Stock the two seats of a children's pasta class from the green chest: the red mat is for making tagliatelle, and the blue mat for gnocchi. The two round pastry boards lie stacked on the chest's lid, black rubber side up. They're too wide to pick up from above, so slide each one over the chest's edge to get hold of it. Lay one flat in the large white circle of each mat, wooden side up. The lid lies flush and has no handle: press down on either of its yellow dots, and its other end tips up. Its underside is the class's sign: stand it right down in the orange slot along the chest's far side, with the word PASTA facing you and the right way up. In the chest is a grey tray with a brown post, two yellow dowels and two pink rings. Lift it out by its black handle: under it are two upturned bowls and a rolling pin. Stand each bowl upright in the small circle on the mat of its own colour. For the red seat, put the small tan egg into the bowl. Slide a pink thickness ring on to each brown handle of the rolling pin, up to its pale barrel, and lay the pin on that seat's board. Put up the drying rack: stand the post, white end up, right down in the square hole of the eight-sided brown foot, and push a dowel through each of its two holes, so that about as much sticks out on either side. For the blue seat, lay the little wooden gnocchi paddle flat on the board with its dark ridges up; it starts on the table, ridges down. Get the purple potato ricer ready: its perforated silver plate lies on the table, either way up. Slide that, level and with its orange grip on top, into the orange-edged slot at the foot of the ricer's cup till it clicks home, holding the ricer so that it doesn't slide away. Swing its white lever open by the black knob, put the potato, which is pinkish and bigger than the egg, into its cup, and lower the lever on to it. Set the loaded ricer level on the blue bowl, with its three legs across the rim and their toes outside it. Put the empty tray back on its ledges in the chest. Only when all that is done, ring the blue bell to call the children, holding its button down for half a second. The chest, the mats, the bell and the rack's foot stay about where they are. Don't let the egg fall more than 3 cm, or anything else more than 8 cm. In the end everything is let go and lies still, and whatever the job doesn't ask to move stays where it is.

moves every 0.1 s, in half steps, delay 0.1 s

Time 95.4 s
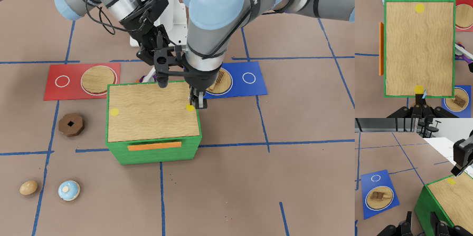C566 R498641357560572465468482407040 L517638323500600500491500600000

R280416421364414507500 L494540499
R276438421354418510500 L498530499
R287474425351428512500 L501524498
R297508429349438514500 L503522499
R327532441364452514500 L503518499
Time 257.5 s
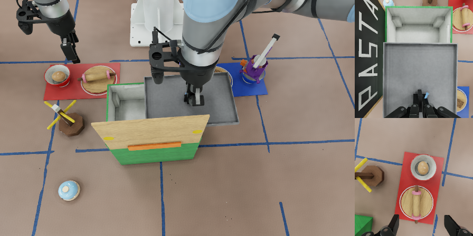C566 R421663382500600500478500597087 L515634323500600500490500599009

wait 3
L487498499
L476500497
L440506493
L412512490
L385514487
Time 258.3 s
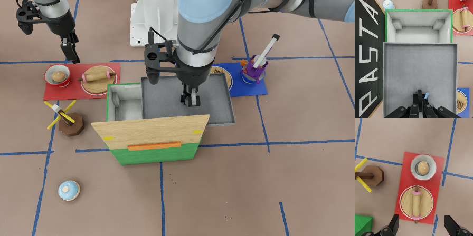C566 R421663382500600500478500597087 L511634323500600500490500600009

L368516485
L380520488
L396522489
L429532493
L454538495
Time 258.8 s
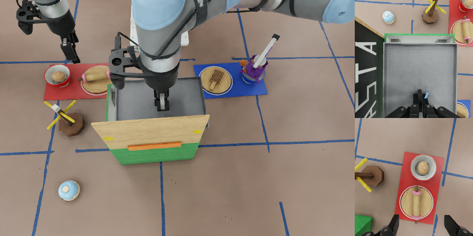C566 R421663382500600500478500597087 L494637321500600500490500600009

L475540498
L487540499
L493538500
L497536501
L502536501
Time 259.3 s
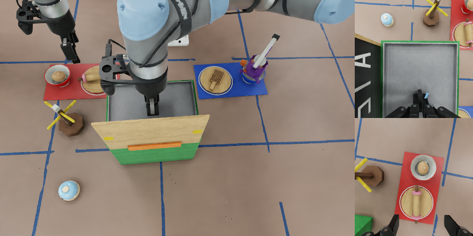C566 R421663382500600500478500597087 L490642320500600500490500600009

L504538500
L504542500
L504544500
L502544501
L502542501
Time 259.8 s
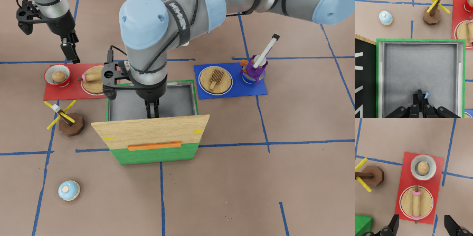C566 R421663382500600500478500597087 L490647320500600500490500600009

L502532501
L503524502
L504516500500500500519
L504510500500500500519
L504508500500500500519
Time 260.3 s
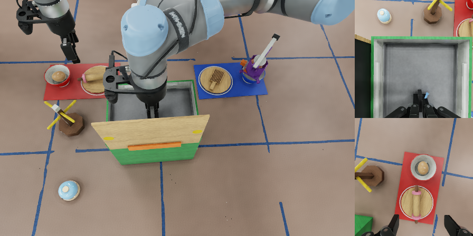C566 R421663382500600500478500597087 L489651320500600500491500600009

L504506500500500500519
L502506501500500500514
L502504501
hold
hold
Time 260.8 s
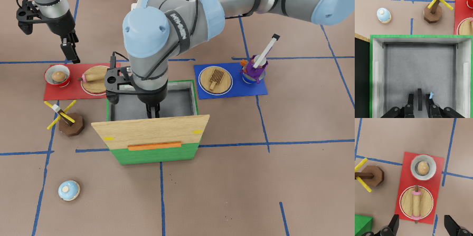C566 R421663382500600500478500597087 L490652320500600500491500600028

hold
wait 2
R500500486500500500460 L500486500
R499500471500500500460 L500476500
R499498433500500500460 L500452500
R500496398 L498428499
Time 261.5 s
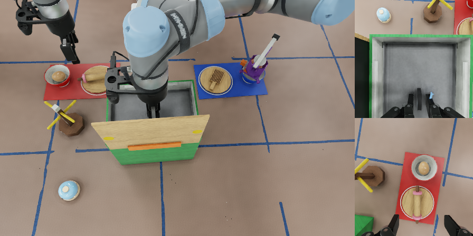C566 R421663381500600500478500597084 L490651321500600500491500600028

R499488351502500501460 L502406497500500500540
R498480315502500501460 L505396496500500500540
R499472287500500500460 L517378496500500500540
R500464271500500500460 L528366496500500500540
R498462263500500500460 L539362498499500502540
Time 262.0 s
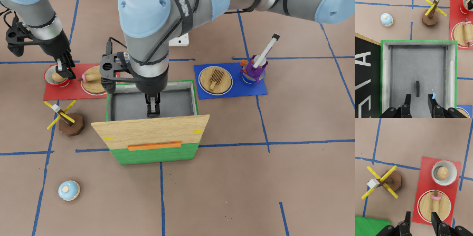C566 R421661359500600500478500597039 L491639321500600500491500600046

R498464258500500500467 L543360499499500502534
R498472255500500500483 L539384498499500502520
R498480255500500500492 L532406499500500500520
R498498255500500500494 L522436499500500500513
R499514256 L513460499
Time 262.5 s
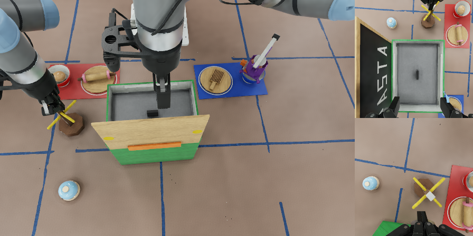C566 R421657323500600500478500598001 L496621321500600500490500600086

R500544264 L508476498
R500568271 L504486498
R499588299 L502490497
R499600325 L502492497
R497588369 L499494497
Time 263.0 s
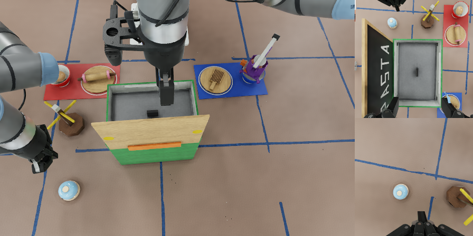C566 R421664289500600500478500598000 L497618321500600501490499600087

R498572402 L499496497
R498548440
R499528464
R500514481
R502506489
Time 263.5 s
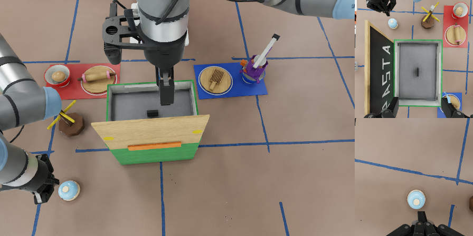C566 R420675275500600500478500598000 L497617321500600500491500600087

R501502494
hold
hold
hold
hold
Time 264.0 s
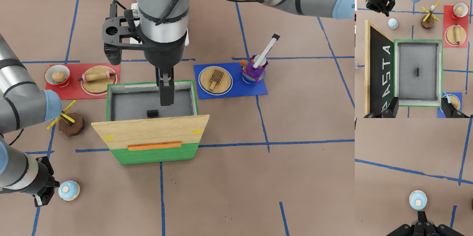C566 R420675274500600500478500597000 L497617321500600500490500600087

hold
R499510502
R500522500
R500554500
R498586499
R503596499
R503594499
R502576501
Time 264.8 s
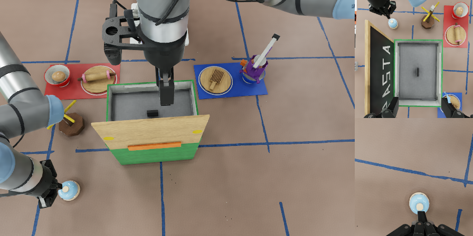C566 R420683273500600500478500597000 L497617320500600500490500600087

R502560501
R502546504
R502536504
R502528504
R502524504
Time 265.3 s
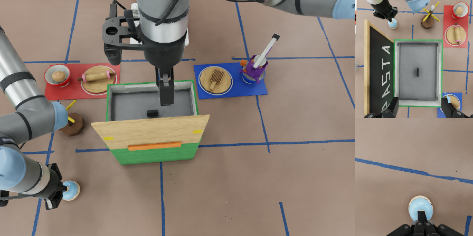C566 R420691273500600500478500597000 L497617321500600500490500600087

R502518504
R502512504
R502510504
R502508504
R502506504
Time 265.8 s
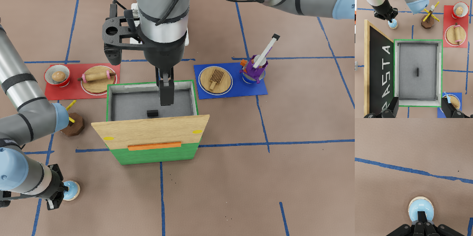C566 R420693273500600500478500597000 L497617321500600500490500600087

R502504504
R502504504
R501502503
R501502503
R501502503
R501502503
R501502503
R501502503
R501502503
R501502503
R501502503
R501502503
R501502503
R501502503
R501492503
R501480503
R498454503501500498540
R493428503501500498540
R477394500500500500540
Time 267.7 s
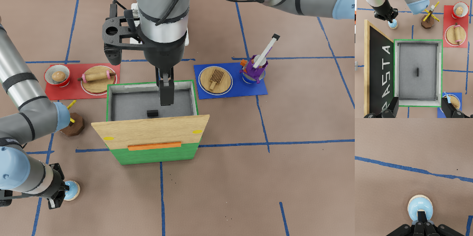C566 R421692273500600500478500597000 L497617321500600500490500600087

R463366495500502500540
R455358496500500500540
R451354495500500500540
R457378497500500500540
R464402497500500500540
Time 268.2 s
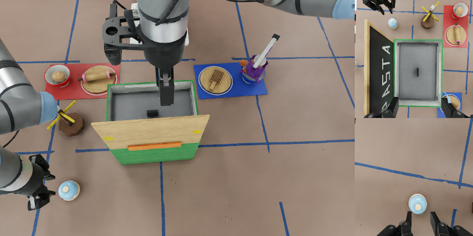C566 R417674273500600501478499597042 L497617321500600500490500600087

R473434497498500499540
R482460498498500499532
R488476497498502499517
R491486499500502500508
R494490499500502500506
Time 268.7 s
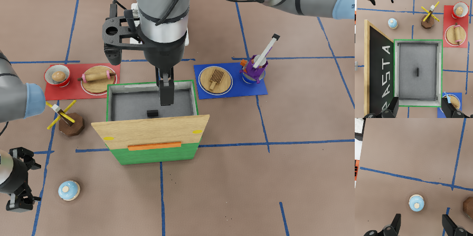C566 R414665273500600500478500597083 L497617321500600500490500600087

R494494499
R497496498
hold
hold
hold
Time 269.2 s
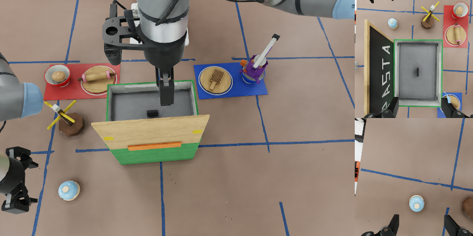C566 R413664273500600500479500598087 L497617321500600500490500600087

hold
hold
hold
hold
hold
